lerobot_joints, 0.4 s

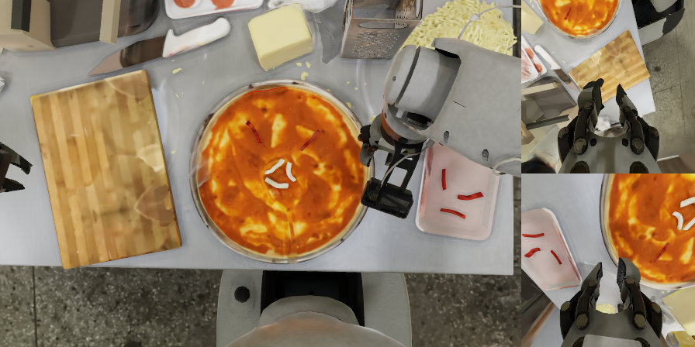R joints 43 -84 -66 -97 -74 -35 -38, 327 -107 71, -32 11 -94, 33 94 0, 26. L joints 97 59 -65 -93 83 -37 76, 300 409 282, -15 -41 -90, -94 34 0, 20. Camera 302 11 833, -1 11 -99, 0 -99 -11
{"right_j1.pos": 42.9, "right_j2.pos": -83.5, "right_j3.pos": -66.1, "right_j4.pos": -96.5, "right_j5.pos": -73.8, "right_j6.pos": -34.9, "right_j7.pos": -37.9, "right_grip.pos": 21, "left_j1.pos": 97.4, "left_j2.pos": 59.4, "left_j3.pos": -64.9, "left_j4.pos": -93.3, "left_j5.pos": 82.8, "left_j6.pos": -37.3, "left_j7.pos": 76.1, "left_grip.pos": 17}

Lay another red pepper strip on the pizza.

{"right_j1.pos": 46.9, "right_j2.pos": -79.1, "right_j3.pos": -71.5, "right_j4.pos": -103.1, "right_j5.pos": -86.4, "right_j6.pos": -27.6, "right_j7.pos": -42.3, "right_grip.pos": 22, "left_j1.pos": 97.4, "left_j2.pos": 59.4, "left_j3.pos": -64.9, "left_j4.pos": -93.3, "left_j5.pos": 82.8, "left_j6.pos": -37.3, "left_j7.pos": 76.1, "left_grip.pos": 17}
